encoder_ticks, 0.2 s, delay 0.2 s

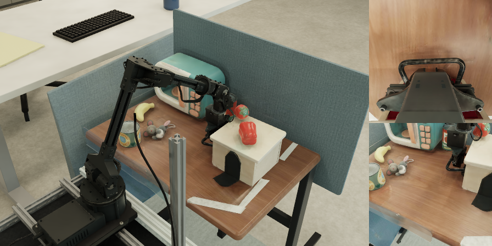R joints -5 27 4 3 61 -100, 370 -27 42, 1 1 -100, 100 6 1, 20. Camera -337 -606 734, 58 58 -58, 71 -71 0
1994,2354,2094,2085,2742,912,20

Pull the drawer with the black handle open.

2027,2346,2096,2089,2748,948,19
